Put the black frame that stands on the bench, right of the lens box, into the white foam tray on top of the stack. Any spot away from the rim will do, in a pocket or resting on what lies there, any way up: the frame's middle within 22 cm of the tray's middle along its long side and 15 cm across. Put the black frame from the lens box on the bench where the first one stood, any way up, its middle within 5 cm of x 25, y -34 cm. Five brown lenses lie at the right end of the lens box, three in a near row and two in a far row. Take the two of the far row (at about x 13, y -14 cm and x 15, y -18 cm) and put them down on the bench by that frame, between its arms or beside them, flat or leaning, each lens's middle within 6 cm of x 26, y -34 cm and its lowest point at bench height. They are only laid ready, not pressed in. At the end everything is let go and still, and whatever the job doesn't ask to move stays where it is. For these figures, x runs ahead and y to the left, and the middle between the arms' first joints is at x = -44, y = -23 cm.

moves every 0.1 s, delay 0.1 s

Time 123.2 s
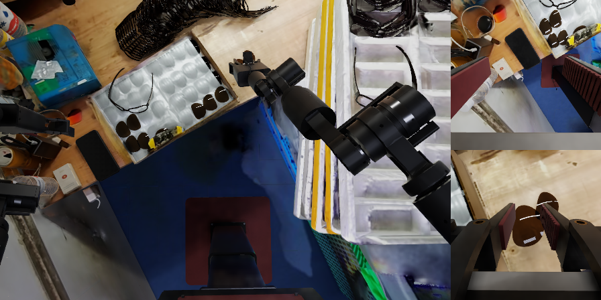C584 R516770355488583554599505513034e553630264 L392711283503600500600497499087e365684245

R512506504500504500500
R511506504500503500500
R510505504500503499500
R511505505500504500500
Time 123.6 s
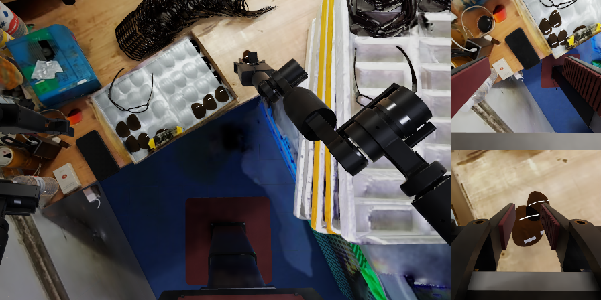C584 R520772357491583555600505509034e554632264 L392711283503600500600497499087e365684245

R511505505500503500500
R512506504500503500500
R511506505500503500500
R511506505500503499500
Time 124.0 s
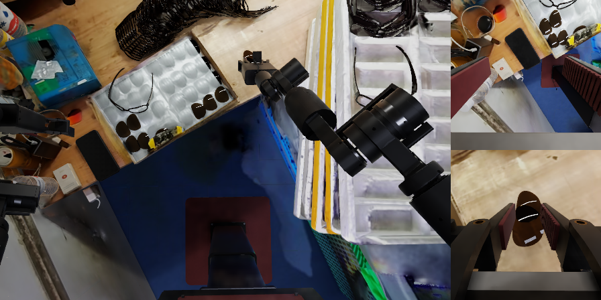C584 R524775358494583555600505504034e554635264 L392711283503600500600497499087e365684245

R511505504500504499500
R511505504500503500500
R510506504500503500500e506506504
R511506504500504500500
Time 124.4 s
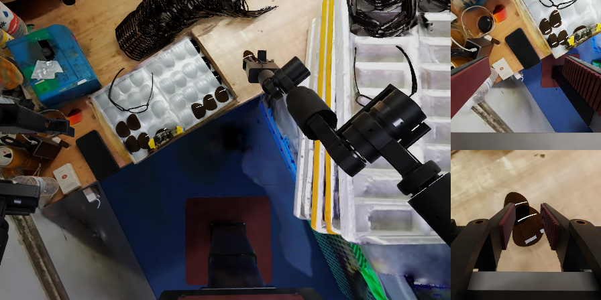C584 R529777360497583556600505498034e556638264 L392711283503600500600497499087e365684245

R507503503
R506502502
R507503503500502500500
R507503503
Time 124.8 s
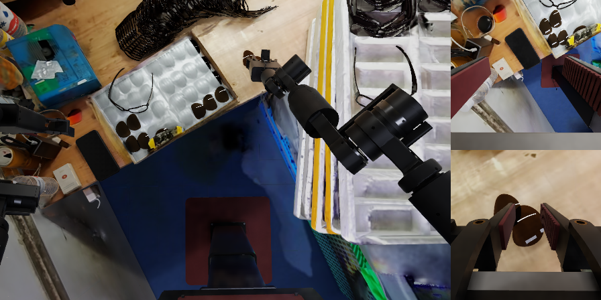C584 R532779361499583556600504495034e557640265 L392711283503600500600497499087e365684245

R506503503500502500500
R506503503
R506503503500502499500
R506502502
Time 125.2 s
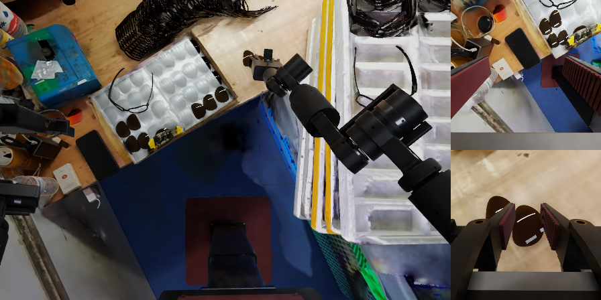C584 R535780363501583556600504492034e558642265 L392711283503600500600497499087e365684245

R502501501500500500523
R501500501500500500523
R500500500500500500516
hold
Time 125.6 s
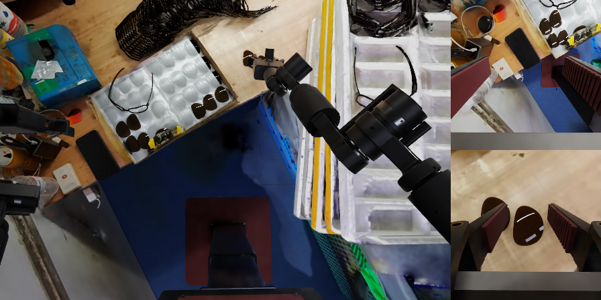C584 R536780363502583555600504491055e559643265 L392711283503600500600497499087e365684245

hold
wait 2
R500494500
R500489501
R500487501
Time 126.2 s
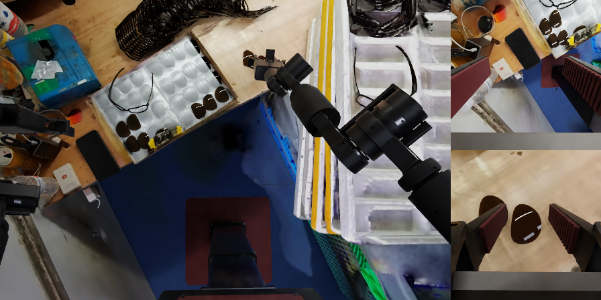C584 R536780362502584555600503491056e558642265 L392711283503600500600497499087e365684245

R500486500
R500492500
R500498500
hold
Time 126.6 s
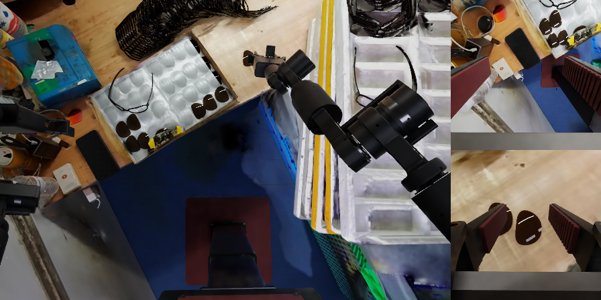C584 R536775363502583555600504491056e557636266 L392711283503600500600497499087e365684245

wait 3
R501495501e498495499
R505481501499501498500e494482499
R509463499498502496500e491464498
R509446496496501496500e489447494
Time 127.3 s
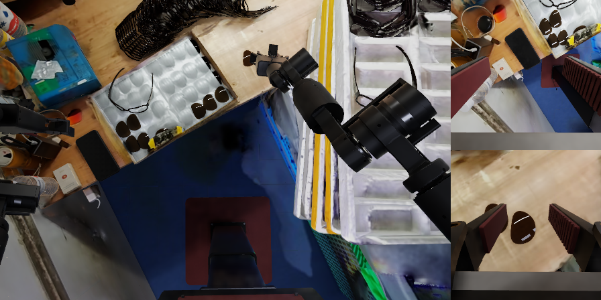C584 R538770363504584554600501490056e556631265 L392711283503600500600497499087e365684245

R508433490495501497500e489435489
R508428480494502499500e490429482
R504425471493500500500e493426475
R499429464493500502500e497430469
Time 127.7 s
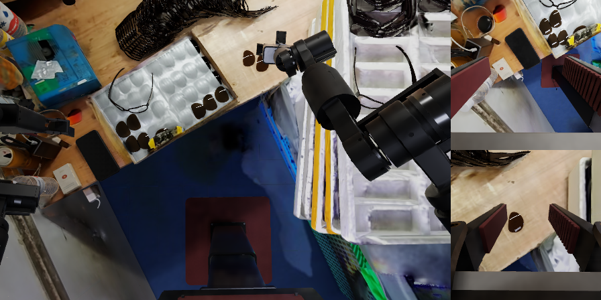C584 R542744356508588547600495492056e552606260 L392711283503600500600497499087e365684245

R495434462494500504500e500437466
R493445463495499504500e502447467
R493459469497499504500e503461472
R495475481498499503500e502477482
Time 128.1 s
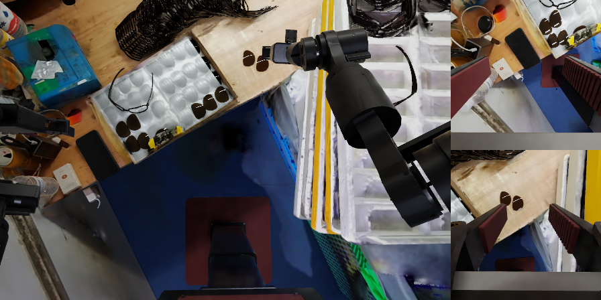C584 R541720341505592539600498494056e552583248 L392711283503600500600497499087e365684245

R498489493e501491492
R499497499
hold
hold
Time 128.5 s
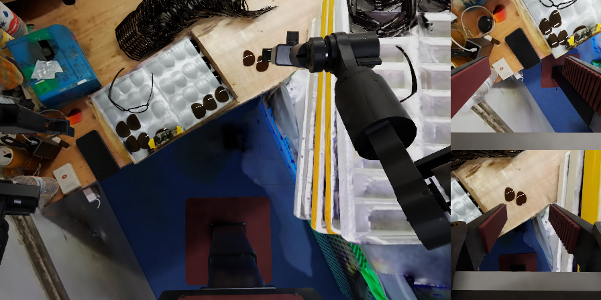C584 R540716337502593537600500494056e552577244 L392711283503600500600497499087e365684245

hold
L500500500500500500460
L500500500500500500460
L500500500500500500462
L500500500500500500481
hold
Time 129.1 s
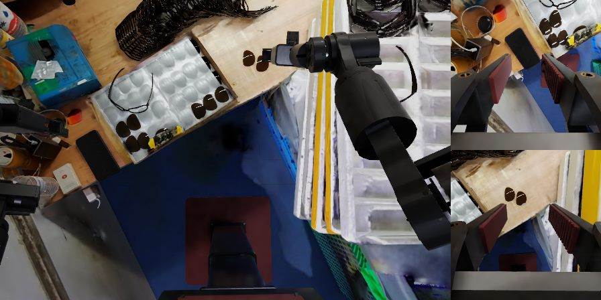C584 R540716337502593537600500494056e552577244 L392711283503600500600497499038e365684245

hold
hold
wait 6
L502502501e501501499
L509507504501500497500e502504495
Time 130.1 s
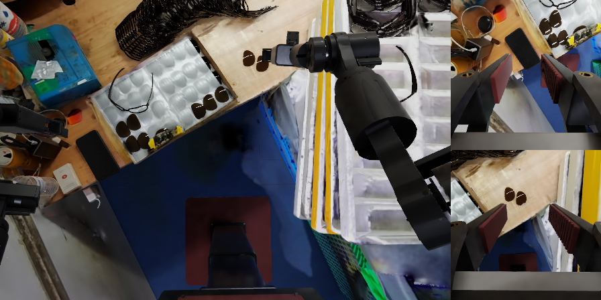C584 R540716337502593537600500494056e552577244 L392711283503600500600497499038e366684244

L517513509502500494500e504509490
L524519513503501493500e506513486
L529524517505500492500e508516481
L532528520506500491500e510519476
